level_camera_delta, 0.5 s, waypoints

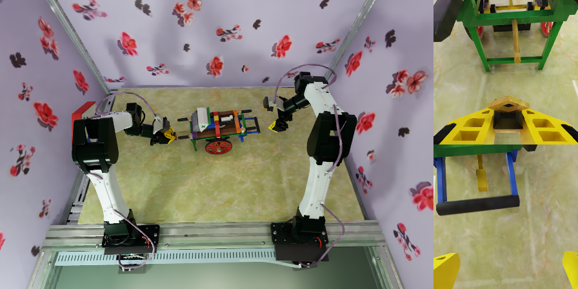R 231 735 563, -59 81 8, 2 -8 100, 93. L -197 787 506, 86 49 11, 10 6 -99, 19. Camera 847, 0 86 50, 100 0 0

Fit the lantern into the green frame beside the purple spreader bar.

R494506480491487499501 L506496498494499493481
